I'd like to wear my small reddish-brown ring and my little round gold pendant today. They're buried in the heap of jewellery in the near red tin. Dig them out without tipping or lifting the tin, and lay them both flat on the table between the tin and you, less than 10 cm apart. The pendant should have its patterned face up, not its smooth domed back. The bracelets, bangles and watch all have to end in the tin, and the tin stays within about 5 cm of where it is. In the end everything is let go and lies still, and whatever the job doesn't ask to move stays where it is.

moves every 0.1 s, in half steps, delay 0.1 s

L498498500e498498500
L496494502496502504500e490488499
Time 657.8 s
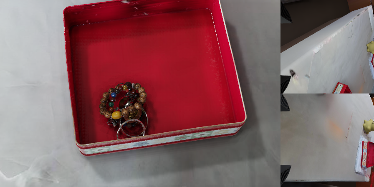C572 R611637308472558576593498536094e606649207 L365637283541558571586502449095e389643189

L492486505493502511500e476474500
L490478507489504517500e466462500
L489472511487506521500e458450503
L491466519486508525500e452436507
L496462526484508529500e447426516
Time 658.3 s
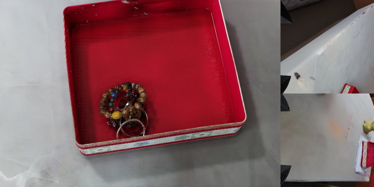C572 R611637308472558576593498536094e606649207 L363632286534570563582510444095e382633191

L502458534480512531500e446416526
L513458543480516533500e447406538
L526460554480518535500e451402550
L540466561478520536500e459400565
L557474570478524536500e468400581
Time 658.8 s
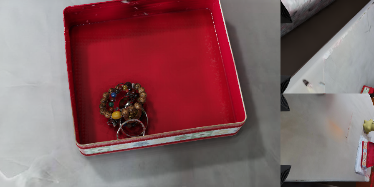C572 R611637308472558576593498536094e606649207 L367621298517587546569523431095e370611202

L576484577478528536500e479404594
L594498579480530535500e492412607
L614512580480534531500e507424620
L632528575480538529500e521438629
L643540566482538525500e536454632
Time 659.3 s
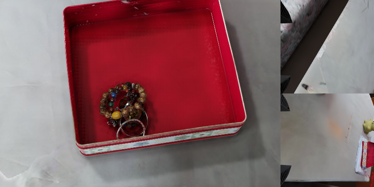C572 R611637308472558576593498536094e606649207 L393621319500596528538526411095e369590229

L658554553483540521500e549470631
L669566536483542517500e561486628
L676574519483542513500e571500623
L677578501485540509500e580514615
L675580485486540507500e586526602
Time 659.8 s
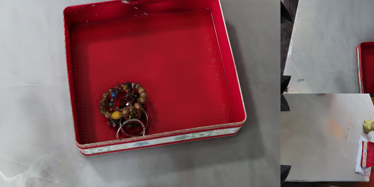C572 R611637308472558576593498536094e606649207 L436637327493599515501515401095e385586260

L670578468486538503500e589536590
L661572454486536499500e590542576
L648564445486534497500e585542562
L634556440488530497500e582542548
L616546442490526495500e573540537
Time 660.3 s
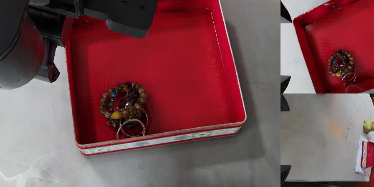C572 R611637308472558576593498536094e606649207 L476654316496600506470504405095e405594279

L598536443490522495500e562536528
L577526450492516495500e551530518
L555518462496512496500e537522511
L531510480498506498500e523512506
L513504491e510506503
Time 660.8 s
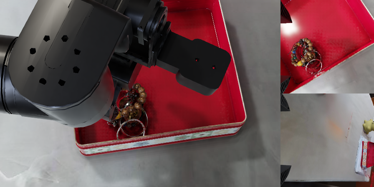C572 R611637308472558576593498536094e606649207 L493660305500600500458500409095e417601285

L504500498
hold
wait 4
L498508500500508500500
L496514500500516500500
L492522501500522500500
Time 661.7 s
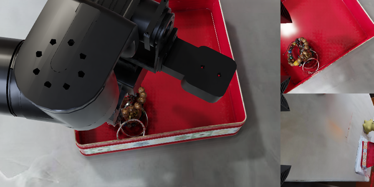C572 R611637308472558576593498536094e606649207 L494662305500600500452500412095e417602284

L492524499500524500500e475484494
L490524499498524500500e477478494
L488518503500524502500
L488524503500524500500
L490526501500524500500
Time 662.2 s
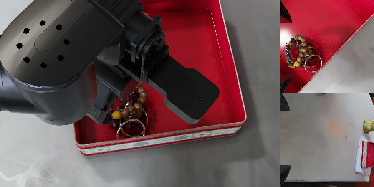C572 R611637308472558576593498536094e606649207 L493667305501600500433500426095e413601283

L488526499500522500500e485492493
L490526499500522500500e488488495
L490524503500516502500
L492524503500512502500
L494524500500508500500
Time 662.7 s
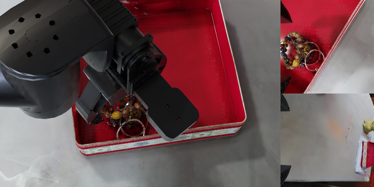C572 R611637308472558576593498536094e606649207 L491673305500600500421500438095e410601281

L494526498500504500500
L496528498
L496528498
L498524498
L498520498
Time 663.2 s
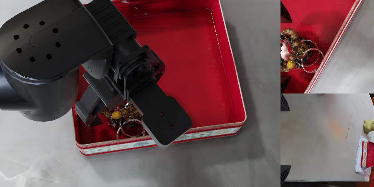C572 R611637308472558576593498536094e606649207 L491679305500600500420501440095e409603281

L500506498498502500488
L500494498498502500488
L500494500500500500473
L500496502502500500478
L500498500500500500486
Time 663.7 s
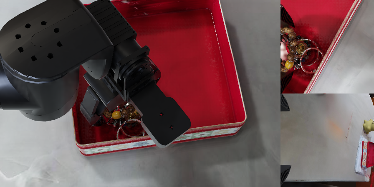C572 R611637308472558576593498536094e606649207 L491679305500600500420500440081e409603281

L500500500500500500486
L500500500500500500486
L499482508
L497464516
L497448536
L495444548
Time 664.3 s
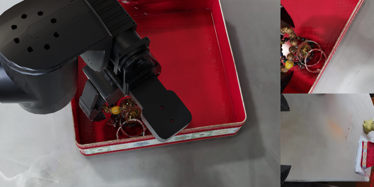C572 R611637308472558576593498536094e606649207 L490674307500600499420499441081e410601281

L496448556
L500454554
L500474532
L501490512e504486502
Le502490502
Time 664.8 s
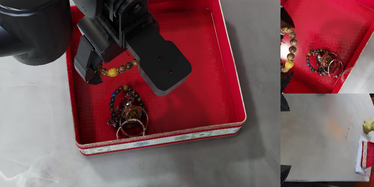C572 R611637308472558576593498536094e606649207 L490665317501600499420500440081e411596282

hold
hold
hold
L499522518509502507490e517498507
L496564556530504524490e550496521
L490588585547508537490e576494527
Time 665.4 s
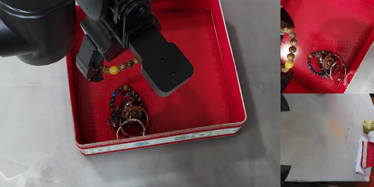C572 R611637308472558576593498536094e606649207 L490670323494599511419501441081e414595284

L489566569540510531490e564496520
L490528531519504515490e529498508
L495506508
hold
hold
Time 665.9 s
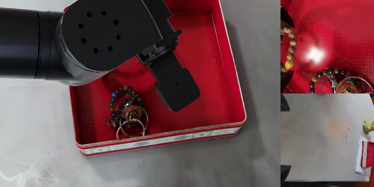C572 R611637308472558576593498536094e606649207 L489679332481594528417500444081e423595287

hold
L500502500
L500504500
L500504500
L500506498
L500508498
L500508498
L500508500
L500508500
L500506498
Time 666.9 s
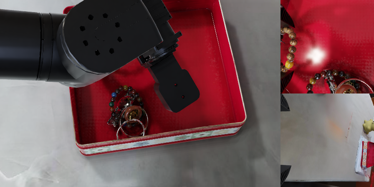C572 R611637308472558576593498536094e606649207 L489680332481594529417500444081e424595287

L500506498
L500508498
L500508498
L500508500
L500508500
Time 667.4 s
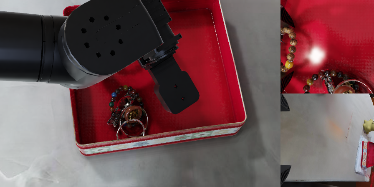C572 R611637308472558576593498536094e606649207 L489681332481594529417500444081e424596287

L500508498
L500500500
hold
hold
hold
L500500498500500500514
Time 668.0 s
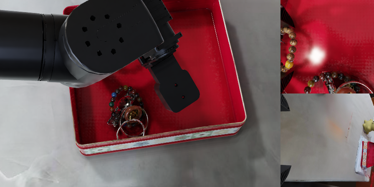C572 R611637308472558576593498536094e606649207 L489681333481594529417500444081e424596287

L500500500500500500512
L500500500500500500509
hold
hold
hold
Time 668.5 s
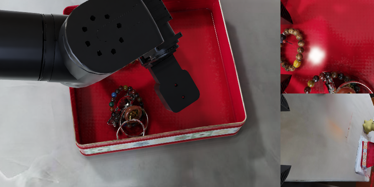C572 R611637308472558576593498536094e606649207 L489681333481594529417500444092e423595287

hold
L502484496
L501466492498502498500
L506454473489510493490
L507456455481516489490
L510456447479520489483
L512456445479520489487
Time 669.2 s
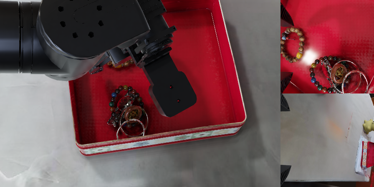C572 R611637308472558576593498536094e606649207 L490673323489598518411498454081e418592285

L512456445479520487483
L510456443479520487488
L507462453481516489487
L508468465485512491492
L503482484494506496495
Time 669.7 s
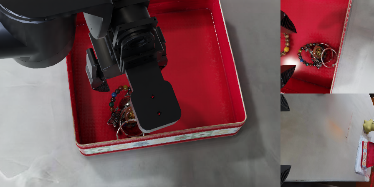C572 R611637308472558576593498536094e606649207 L493664310499600502405500468062e412590283

L500494498
hold
hold
L499502492
L499506484500504500500
L500508478500506500500
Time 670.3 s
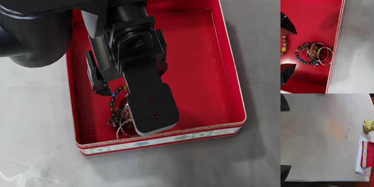C572 R611637308472558576593498536094e606649207 L494663308500600501405500470059e411590282

L500510478500506500500
L500512478498506500500
L498512478498506500500
L500512476
L500512476500506500500
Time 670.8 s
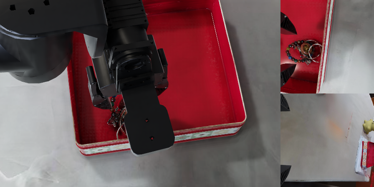C572 R611637308472558576593498536094e606649207 L494665302500600501403500475059e410590282

L500512476500506500500
L500512476498506500500
L500510478498506500500
L500510478500506500500
L500512478500506500500
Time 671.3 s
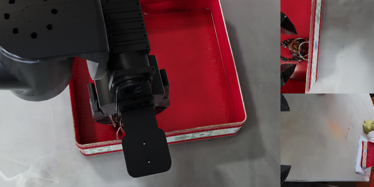C572 R611637308472558576593498536094e606649207 L494667296500600501402500481059e410591282

L500514476498506500500
L499516480
L499518482500504500500
L499522488
L499524492
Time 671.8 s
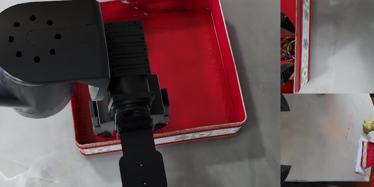C572 R611637308472558576593498536094e606649207 L495670292500600501401500485059e410593282

L500526496
L500526498
L500524498
L500520498
L500512498498500500472
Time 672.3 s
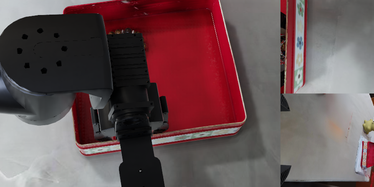C572 R611637308472558576593498536094e606649207 L494676292500600501401500485059e410595282

L500504498498500500472
L500502498500500500479
L500502498500500500486
L500502498500500500486
L500502498498500500486
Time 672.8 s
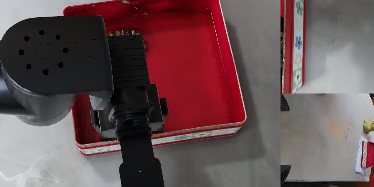C572 R611637308472558576593498536094e606649207 L494677292500600500401500485046e410595282

L500482498
L500462498
L521446509
L537444515
L549450519
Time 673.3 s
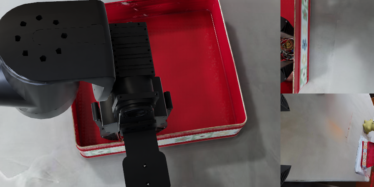C572 R611637308472558576593498536094e606649207 L498668292499600499401499485046e412592283

L552458520
L533478512
L512492505
hold
hold
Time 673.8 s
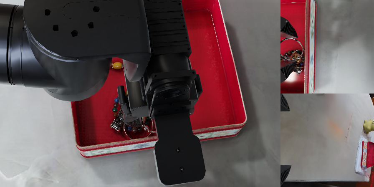C572 R611637308472558576593498536094e606649207 L504663295500600500401500485046e420591285

hold
L504504502498498498490e502504502
L515512507492496499490e512516505
L527526510484494497490e527530510
L539538511476494496490e539544511
L543544513473492494490e545552511
L545544511472490494490e547554507
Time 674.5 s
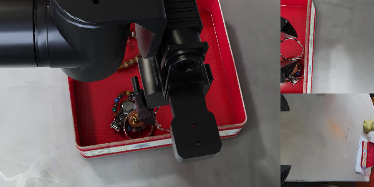C572 R611637308472558576593498536094e606649207 L511669297503599485402500480046e425597287

L543542507473490494490e544550505
L534534506480490495490e536540501
L520522503488494497490e522526500
L508510499494498498490e508512499
hold
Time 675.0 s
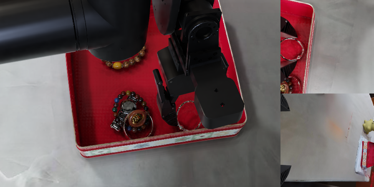C572 R611637308472558576593498536094e606649207 L518676298508595470403500474046e433605288

hold
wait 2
L502506500
L500514500
L500512500500500500514
L498506500500500500511
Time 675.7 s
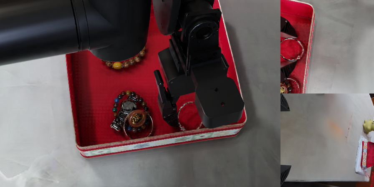C572 R611637308472558576593498536094e606649207 L518678298508595469403500474047e433606288

L500502500500500500508
hold
hold
hold
hold
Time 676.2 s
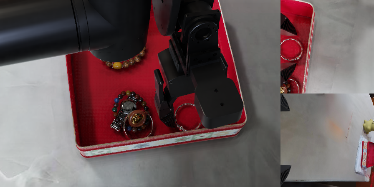C572 R611637308472558576593498536094e606649207 L518678298508595469403500475055e432606287

L492482503502498500500
L486462503504498502500
L453444513512494503500
L425438519518490505500
L423442522518488505505
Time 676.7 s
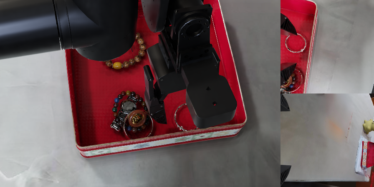C572 R611637308472558576593498536094e606649207 L509669300507597476405499470055e426601287

L437450515516492503505
L465472509508496501500
L488490505e490482497
L500498500e500488500
hold
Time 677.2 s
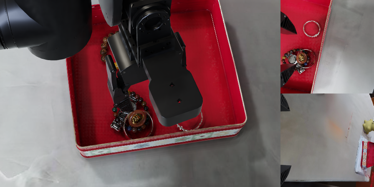C572 R611637308472558576593498536094e606649207 L502663302506598483406500466060e416595285

hold
hold
L498502494503504508500
L495506488503508514500
L497510482505510518500
L495512482505510520500
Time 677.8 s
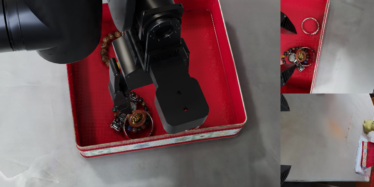C572 R611637308472558576593498536094e606649207 L501664300497599485405493470060e420592286

L495512480503512520500
L493512482503512520500e537466507
L493512482505512520500e541460507
L491510487507510520500
L493510482505510520500
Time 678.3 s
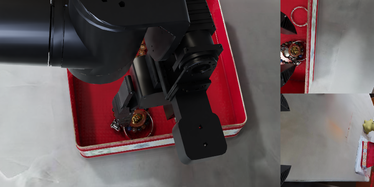C572 R611637308472558576593498536094e606649207 L500667295481598489405479478060e428587287

L495512482503512520500
L495514486503510516500e540480501
L493518490503506512500e532480500
L492518499503502508500
L494522500
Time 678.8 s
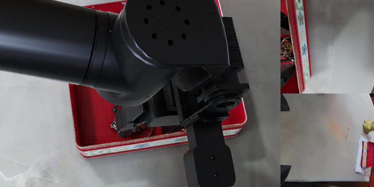C572 R611637308472558576593498536094e606649207 L498671292467594494407466485060e437584288

L496524500
L496524498
L496520498
L496516498
L498510500500500500475
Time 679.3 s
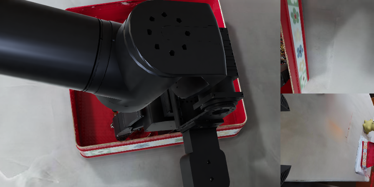C572 R611637308472558576593498536094e606649207 L497676292466594494407466485060e438586288

L498504500500500500475
L500502500500500500481
L500502500500500500487
L500502500500500500487
L500502500500500500487
L498482504
L499462508
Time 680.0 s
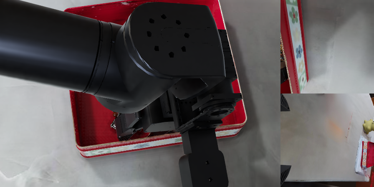C572 R611637308472558576593498536094e606649207 L497676291466594494408465485049e438585288

L512442523
L523438536
L533446544e528466496
L535454546e536470495
L520472531
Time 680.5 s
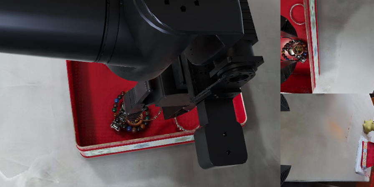C572 R611637308472558576593498536094e606649207 L502663299466594494407465485049e440581288

L507490512
hold
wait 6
L519520507497494484490e486518503
L556564522493480454490e461564509
L571594541491464436490e440600508
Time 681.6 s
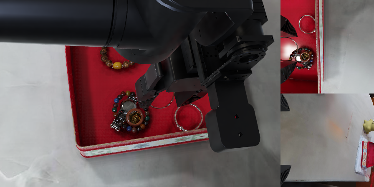C572 R611637308472558576593498536094e606649207 L510667303482598492404480480049e440583288

L551580536490466451490e448590502
L517538515494484478490e476546500
L504510502498496496490
hold
hold
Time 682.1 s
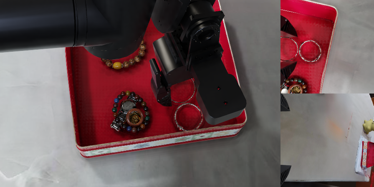C572 R611637308472558576593498536094e606649207 L516677308504599487406500466049e433595288

hold
L500508498
L500514498
L500512500500500500514
L498508500500500500510
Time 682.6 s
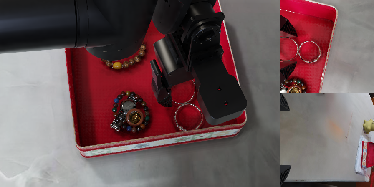C572 R611637308472558576593498536094e606649207 L516678308505599487406500466051e434596288

L498506498500500500507
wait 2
L498502502
L498502502
L490482499502502500500
L484462497504504502500
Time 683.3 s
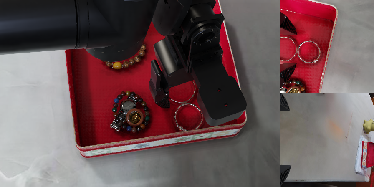C572 R611637308472558576593498536094e606649207 L515678307504599487406500467058e431594288

L453444491512510503512
L427438483518518503512
L422444481516518505516e422462477
L434454481514516505510
L467474488508508501506
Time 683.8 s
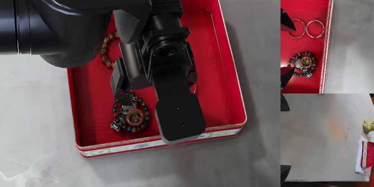C572 R611637308472558576593498536094e606649207 L500665304500600498402500478074e420587285

L490490499
hold
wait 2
L496506498498502506500
L492512495497502514500
L491518491497502518500
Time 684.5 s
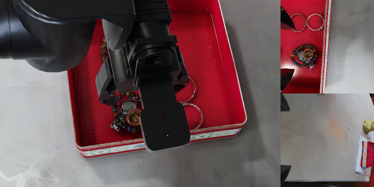C572 R611637308472558576593498536094e606649207 L498664303495600499402495480076e418585285

L489522491497502520500
L487522491495504520500
L489522493495504520500
L491524493497502516500
L493524492497502514500
